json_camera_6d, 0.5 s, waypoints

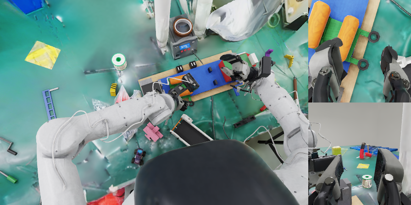R 260 -151 796, -84 -27 -48, 18 -96 22, 46. L 132 -22 939, 53 -17 83, 58 79 -21, 50. Camera 1044, 0 -22 -98
{"right": {"position": [0.260, -0.151, 0.796], "rotation": [0.519, -0.104, -0.848, 0.175, -0.959, 0.225], "gripper": 0.046}, "left": {"position": [0.132, -0.022, 0.939], "rotation": [0.616, -0.591, -0.520, 0.581, 0.787, -0.208], "gripper": 0.050}}

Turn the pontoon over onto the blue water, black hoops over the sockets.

{"right": {"position": [0.260, -0.151, 0.797], "rotation": [0.525, -0.104, -0.845, 0.167, -0.961, 0.222], "gripper": 0.045}, "left": {"position": [0.118, -0.048, 0.954], "rotation": [0.776, -0.413, -0.476, 0.358, 0.911, -0.206], "gripper": 0.050}}
